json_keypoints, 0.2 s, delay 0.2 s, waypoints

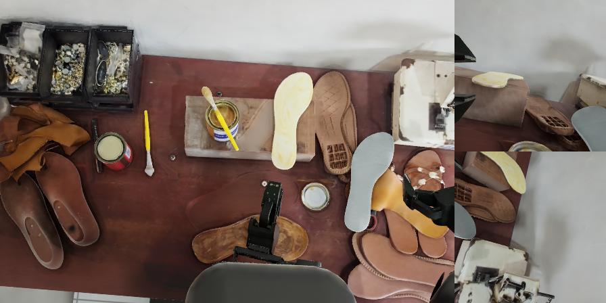R 362 -327 254, 78 21 -58, 27 -96 1, 107. L 328 -56 89, 98 -19 -9, -13 -20 -97, 36. Camera 153 36 1114, 24 2 -97, 7 -100 0
{"right": {"points": [268.3, -353.0, 323.8, 345.3, -265.9, 253.4, 379.6, -388.6, 254.5]}, "left": {"points": [210.9, -33.2, 100.7, 324.4, -61.5, 62.2, 331.8, -50.5, 116.6]}}

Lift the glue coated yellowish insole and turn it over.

{"left": {"points": [264.0, -44.2, 82.5, 380.0, -69.2, 49.5, 382.7, -68.0, 105.2]}}
